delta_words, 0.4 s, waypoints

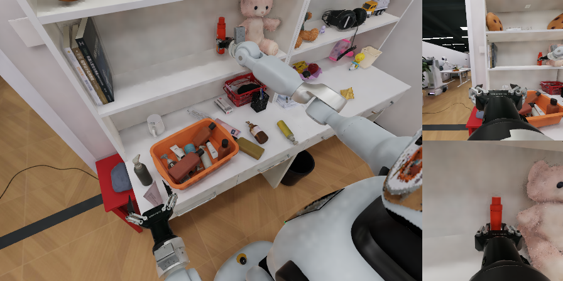R 48 479 1031, -32 22 92, 94 0 33, 39. L -199 563 254, -47 6 88, 88 1 47, 102. Camera 895, 0 79 61, 100 0 0

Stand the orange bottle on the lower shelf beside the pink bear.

R left 9 down 2 near 4 ccw 1 close 39
